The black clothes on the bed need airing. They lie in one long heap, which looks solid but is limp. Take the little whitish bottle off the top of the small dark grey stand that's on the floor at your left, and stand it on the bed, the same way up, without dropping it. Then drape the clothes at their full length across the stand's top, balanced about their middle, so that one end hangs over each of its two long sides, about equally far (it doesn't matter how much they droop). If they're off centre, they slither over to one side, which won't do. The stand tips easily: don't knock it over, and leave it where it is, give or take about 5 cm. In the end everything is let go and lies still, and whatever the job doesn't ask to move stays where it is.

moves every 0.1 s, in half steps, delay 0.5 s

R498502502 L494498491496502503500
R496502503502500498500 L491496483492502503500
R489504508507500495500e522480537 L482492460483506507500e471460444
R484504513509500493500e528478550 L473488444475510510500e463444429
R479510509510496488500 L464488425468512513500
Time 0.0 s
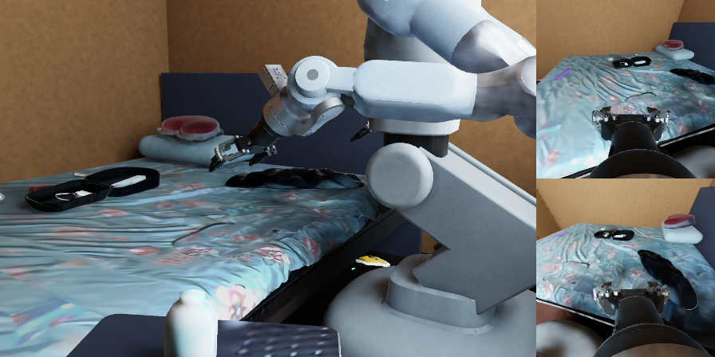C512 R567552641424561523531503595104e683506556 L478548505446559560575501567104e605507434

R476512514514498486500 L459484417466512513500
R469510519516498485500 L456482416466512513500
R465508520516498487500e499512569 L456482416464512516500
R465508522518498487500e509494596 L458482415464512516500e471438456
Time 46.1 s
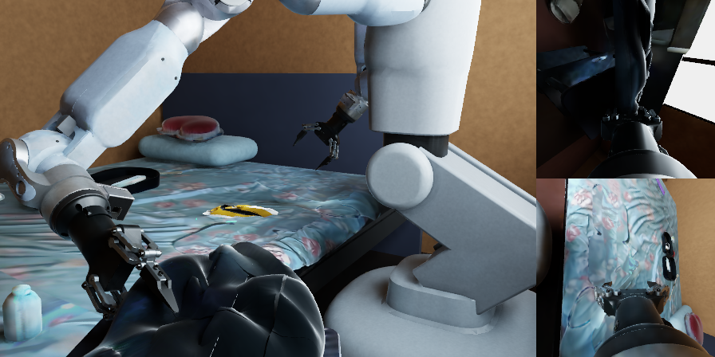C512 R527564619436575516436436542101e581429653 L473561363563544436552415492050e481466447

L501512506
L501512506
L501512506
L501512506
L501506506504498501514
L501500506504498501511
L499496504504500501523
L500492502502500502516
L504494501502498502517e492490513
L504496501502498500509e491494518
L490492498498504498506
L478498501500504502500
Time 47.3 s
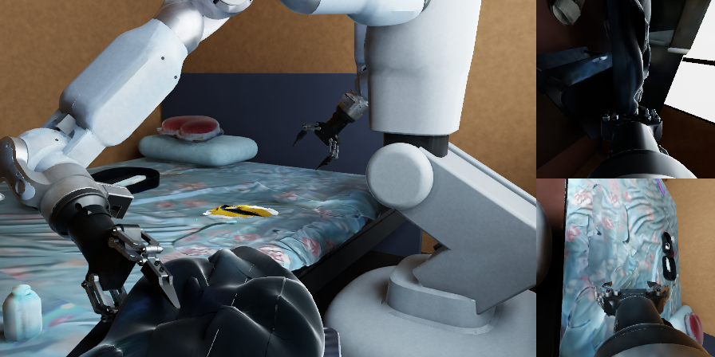C512 R527564619436575516436436542101e581429653 L472560364563545436552415491063e481465447

L455498507501508504500
L439500510503510504500
L431498513503512504500
L435490510501512504500
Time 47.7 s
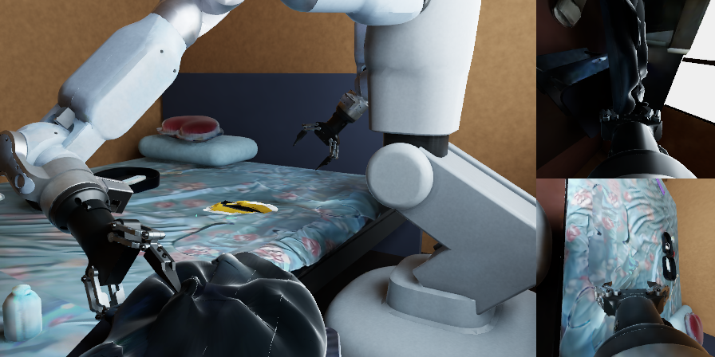C512 R527564619436575516436436542101e581429653 L472559364563546437552415491079e480464449

L436466520501518508500e486454526
L438448530504522510500e488408524
L445430539507522507508
L450428542507522507508
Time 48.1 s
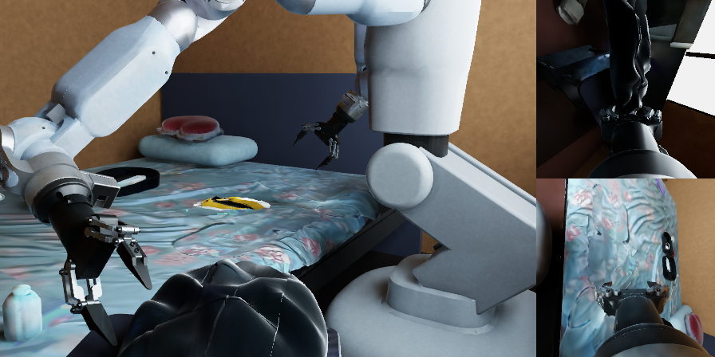C512 R527564619436575516436436542101e581429653 L461559366557547433553416486080e478463452

L452432542507522509509
L456438541507520509505
L472456529507514505500
L481474521505510503500
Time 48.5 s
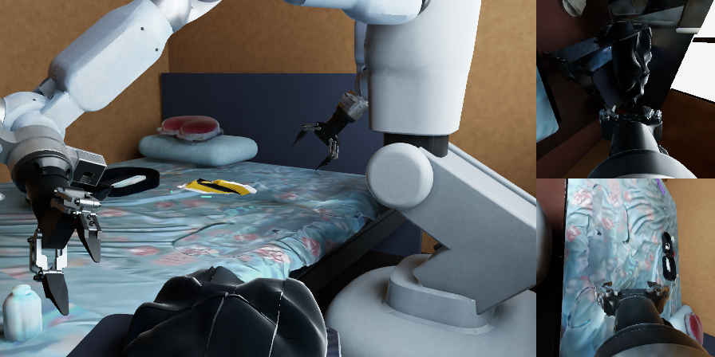C512 R527564619436575516436436542101e581429653 L448549370544550426554419478082e477453456

L496492511
L501500506
L502504502
L502504502
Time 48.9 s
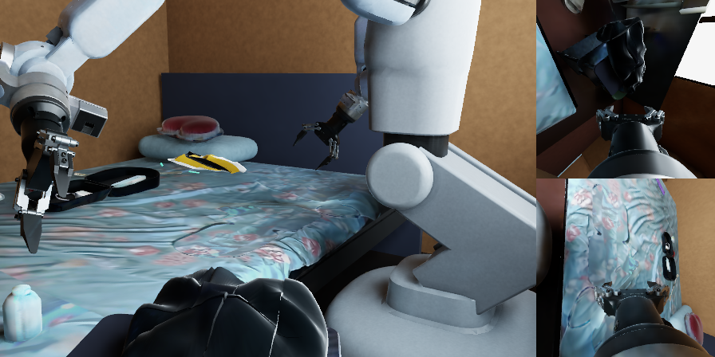C512 R527564619436575516436436542101e581429653 L438536377530554422555423468091e478436458

L502504502
L502504502
hold
hold
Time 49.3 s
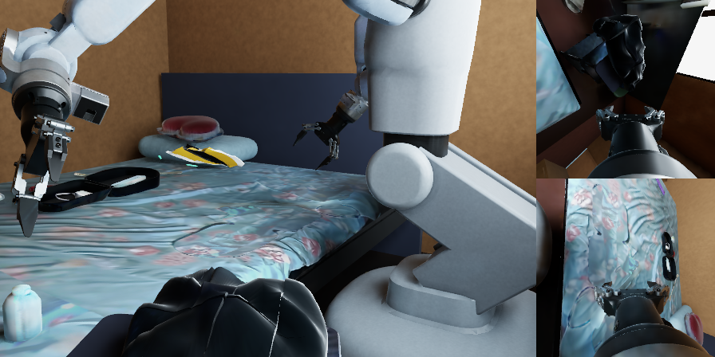C512 R527564619436575516436436542101e581429653 L437534378528555421555423466091e479432459

hold
hold
hold
hold
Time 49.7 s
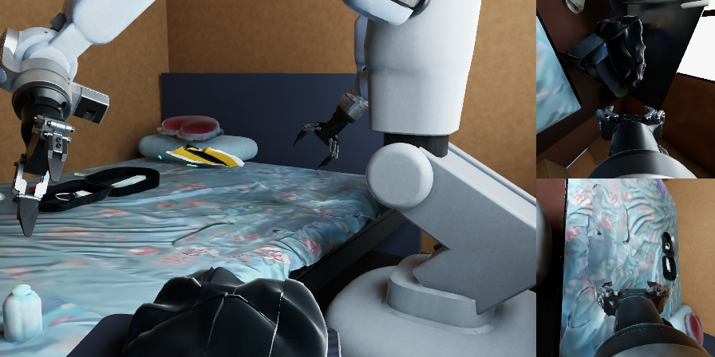C512 R527564619436575516436436542101e581429653 L437534378528555422555424466091e480432458

hold
hold
hold
hold
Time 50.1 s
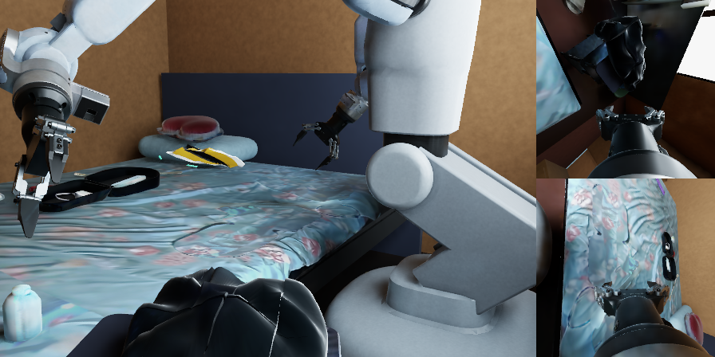C512 R527564619436575516436436542101e581429653 L437535378528555422555424466091e480432458

hold
hold
hold
hold
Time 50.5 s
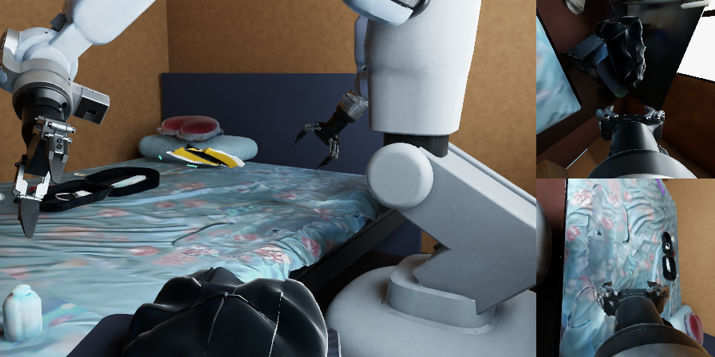C512 R527564619436575516436436542101e581429653 L437535378528555422555424466091e480432458

done
